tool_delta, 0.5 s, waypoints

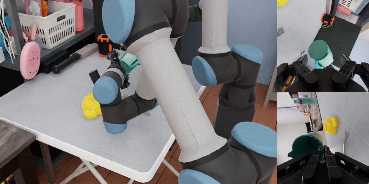R 9 559 1125, -61 27 -74, 29 95 11, 6. L -62 523 1007, 13 19 97, -39 -89 23, 85. Camera 704, 0 54 84, 100 -1 0

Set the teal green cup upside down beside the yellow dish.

R503497501516496497494 L492499507497495505501
